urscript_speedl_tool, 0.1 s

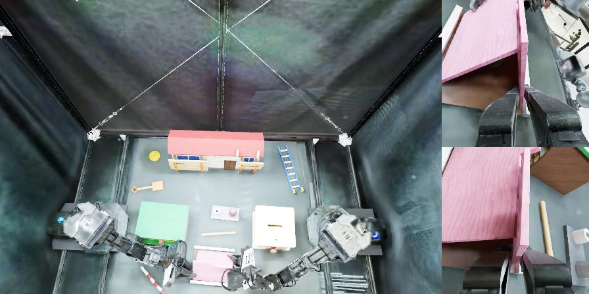R 55 1198 106, -67 61 42, 0 -57 82, 3. L -78 1199 47, 89 37 -28, -6 -51 -86, 4. Camera 1238, 2 90 43, 100 -2 0

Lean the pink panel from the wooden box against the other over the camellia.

speedl(in_tool([-0.002, -0.003, -0.013, 0.00, 0.00, 0.00]), a=5) # right
rq_move(195) # right
speedl(in_tool([-0.004, 0.009, 0.002, 0.02, -0.04, -0.03]), a=5) # left
rq_move(191) # left
